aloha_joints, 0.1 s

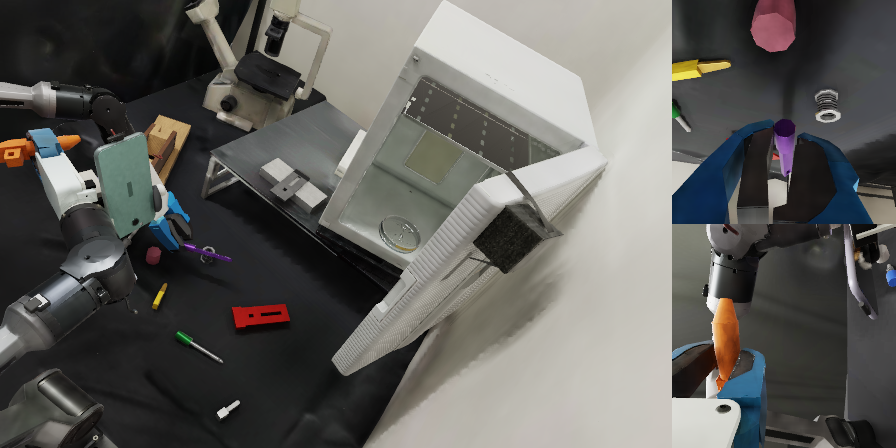R joints 4 42 -42 72 63 141, 182 8 326, 45 85 -26, 2 -30 -95, 21. L joints -31 117 -102 -29 61 3, 375 -143 81, 16 -56 -81, 94 34 -5, 14. Camera -174 -509 867, 74 13 -66, 47 -80 37
[-0.537, 2.034, -1.777, -0.498, 1.070, 0.052, 0.10, 0.078, 0.728, -0.732, 1.255, 1.098, 2.458, 0.14]

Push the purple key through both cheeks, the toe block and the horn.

[-0.479, 1.980, -1.755, -0.506, 1.062, 0.127, 0.00, 0.085, 0.737, -0.730, 1.250, 1.081, 2.448, 0.02]
